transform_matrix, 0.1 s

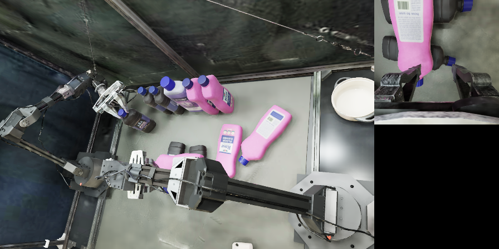R 19 59 115, 3 3 -100, -99 -13 -4, 54. L 231 219 185, -61 -71 -36, -77 64 4, 25. Camera 0 -500 823, 24 54 -81, 16 -84 -51
right matrix: 0.135 -0.990 0.032 0.019 -0.990 -0.134 0.034 0.059 -0.029 -0.037 -0.999 0.115; gripper: 0.054
left matrix: -0.199 -0.769 -0.607 0.231 -0.304 0.637 -0.708 0.219 0.932 0.043 -0.360 0.185; gripper: 0.025

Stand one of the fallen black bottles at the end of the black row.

right matrix: 0.127 -0.992 0.017 0.029 -0.990 -0.125 0.069 0.073 -0.066 -0.026 -0.997 0.123
left matrix: -0.174 -0.851 -0.495 0.247 -0.304 0.525 -0.795 0.215 0.937 0.012 -0.350 0.200; gripper: 0.000
